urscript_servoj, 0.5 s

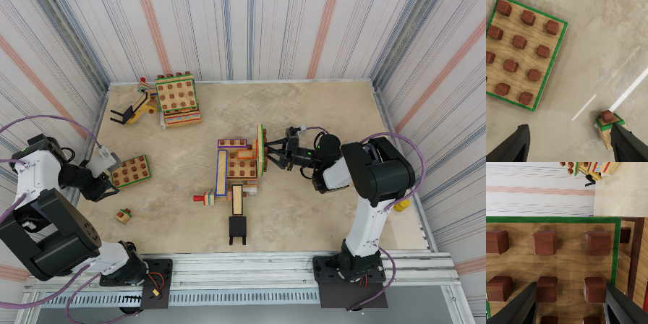R joints 13 112 33 78 -63 87, 336 -81 129, 26 97 0, 3 -1 -100, 45. L joints 35 83 60 -65 22 82, 234 394 111, 24 -29 -93, -73 -68 3, 59. Camera -113 -6 845, 49 0 -87, -2 -100 -1
servoj([0.2210, 1.9612, 0.5760, 1.3685, -1.1055, 1.5142]) # right
rq_move(129) # right
servoj([0.6114, 1.4566, 1.0437, -1.1395, 0.3892, 1.4294]) # left
rq_move(91) # left

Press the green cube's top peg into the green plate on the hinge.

servoj([0.2257, 1.9607, 0.5654, 1.3474, -1.0832, 1.5100]) # right
rq_move(255) # right
servoj([0.8412, 1.2694, 0.7898, -1.0765, 0.4894, 1.5150]) # left
rq_move(90) # left
